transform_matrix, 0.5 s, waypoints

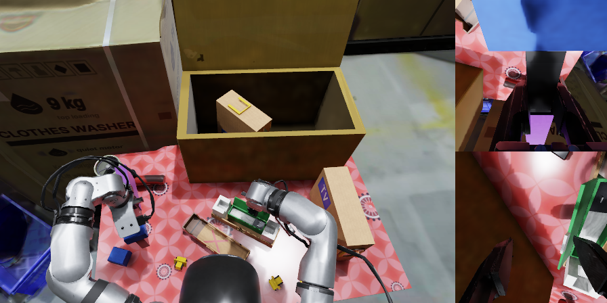R 363 -87 90, 41 -8 -91, -81 43 -40, 69. L 290 267 190, 15 6 -99, -37 93 0, 22. Camera 3 0 899, 55 1 -83, 0 -100 0
right matrix: -0.423 -0.809 0.408 0.363 -0.899 0.431 -0.077 -0.087 -0.113 -0.399 -0.910 0.090; gripper: 0.069
left matrix: -0.916 -0.371 0.150 0.290 -0.366 0.928 0.063 0.267 -0.163 0.003 -0.987 0.190; gripper: 0.022

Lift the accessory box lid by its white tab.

right matrix: -0.417 -0.805 0.421 0.367 -0.901 0.427 -0.076 -0.088 -0.118 -0.412 -0.904 0.093; gripper: 0.070
left matrix: -0.916 -0.372 0.149 0.289 -0.366 0.928 0.067 0.268 -0.163 0.007 -0.987 0.190; gripper: 0.000
